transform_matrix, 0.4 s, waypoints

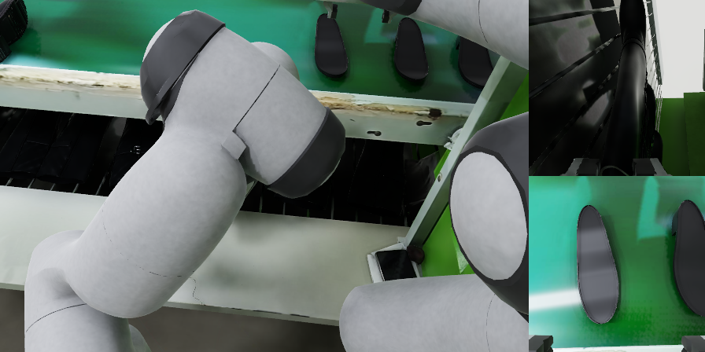R 490 -165 474, 30 -4 -95, -14 -99 0, 78. L 493 81 84, 72 -55 -43, 30 -30 90, 19. Camera -182 11 841, 64 -2 -77, -1 -100 2
right matrix: 0.943 -0.142 0.300 0.490 -0.134 -0.990 -0.045 -0.165 0.303 0.002 -0.953 0.474; gripper: 0.078
left matrix: 0.629 0.304 0.716 0.493 0.776 -0.304 -0.553 0.081 0.050 0.903 -0.427 0.084; gripper: 0.019

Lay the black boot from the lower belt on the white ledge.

right matrix: 0.944 -0.141 0.297 0.490 -0.134 -0.990 -0.045 -0.165 0.300 0.003 -0.954 0.474
left matrix: 0.626 0.301 0.719 0.483 0.778 -0.302 -0.551 0.082 0.051 0.905 -0.423 0.085; gripper: 0.015
